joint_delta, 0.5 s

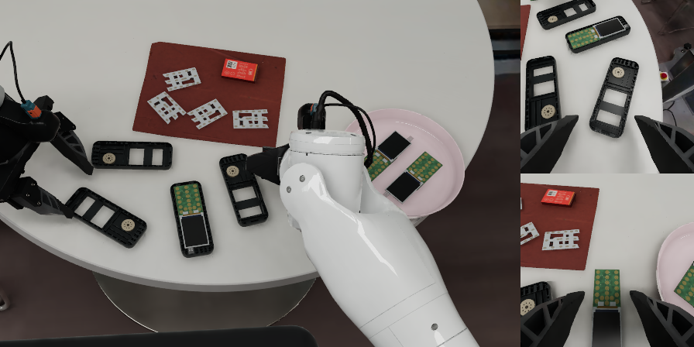R joints -74 -69 64 -94 63 50 -52, 516 -174 33, 61 -5 -79, -10 -100 -1, 44. L joints 12 -62 26 -44 -47 -18 -65, 482 121 37, -16 -55 -82, -96 28 0, 57. Camera -1 -16 853, 52 -11 -85, -7 -99 8

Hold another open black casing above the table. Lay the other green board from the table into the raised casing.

R508518462536501449526501 L535475500551501472505501
